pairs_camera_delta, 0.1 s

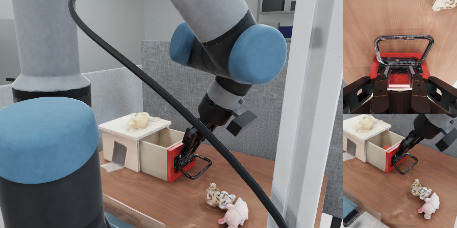R 49 83 657, -40 74 54, -59 24 -77, 30. Camera 354, 0 -96 -30

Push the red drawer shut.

position x=-23 y=-3 z=+15 rotation rx=+0.0 ry=-0.1 rz=+0.4
